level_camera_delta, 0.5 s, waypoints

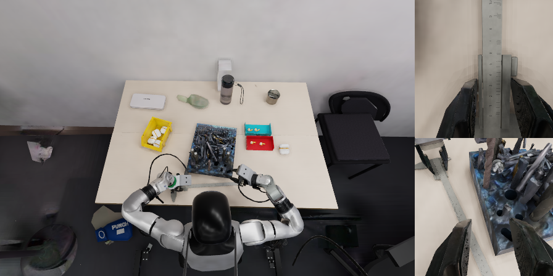R 104 937 289, -79 49 36, 39 -4 92, 33. L -136 1063 262, 36 93 2, 5 0 -100, 29. Camera 1076, -1 89 45, 100 1 0

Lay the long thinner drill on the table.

R433491521505514523501 L502499500500501500471
